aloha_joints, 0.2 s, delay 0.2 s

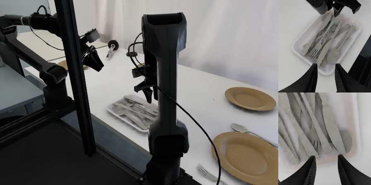R joints 46 103 -67 1 64 -31, 222 -71 97, 2 -6 -100, 98 -22 3, 31. L joints -67 36 -33 7 47 -13, 114 128 219, 39 -56 -74, -82 -57 0, 25. Camera -320 -487 510, 65 58 -49, 67 -74 0
[-1.165, 0.628, -0.571, 0.116, 0.818, -0.234, 0.25, 0.801, 1.796, -1.170, 0.012, 1.117, -0.539, 0.31]

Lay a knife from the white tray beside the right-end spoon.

[-1.165, 0.628, -0.571, 0.116, 0.818, -0.234, 0.25, 0.989, 1.861, -1.247, 0.013, 1.155, -0.688, 0.32]
